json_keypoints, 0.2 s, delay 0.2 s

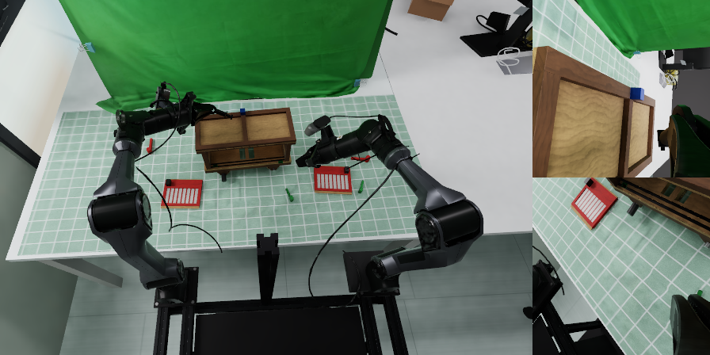R 278 -81 216, 13 68 -72, 65 -61 -45, 4. L 428 184 276, 55 -74 -39, 11 -39 91, 6. Camera -170 45 951, 48 -3 -88, -5 -100 1
{"right": {"points": [262.4, -162.1, 302.4, 270.6, -73.5, 221.0, 285.9, -87.9, 210.3]}, "left": {"points": [361.9, 272.5, 322.1, 429.9, 179.0, 287.6, 427.0, 189.1, 264.1]}}

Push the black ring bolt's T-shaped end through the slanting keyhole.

{"right": {"points": [316.1, -184.6, 218.9, 323.5, -86.3, 149.7, 327.9, -99.0, 135.0]}, "left": {"points": [358.2, 358.3, 304.3, 433.8, 276.5, 258.7, 425.7, 281.3, 241.1]}}
